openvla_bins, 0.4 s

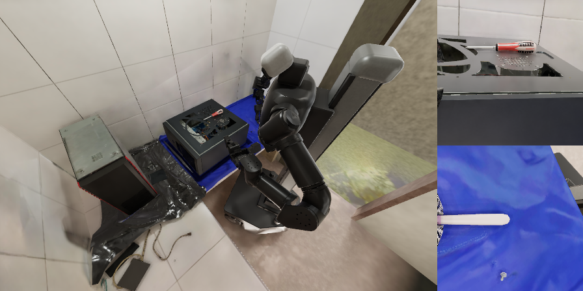R 373 -210 1409, 7 95 30, -99 10 -10, 10. L 43 -37 968, -32 -46 83, 23 81 54, 24. Camera 944, 1 -65 -76

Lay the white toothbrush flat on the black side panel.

127 118 116 128 128 129 0 128 128 128 128 128 128 66
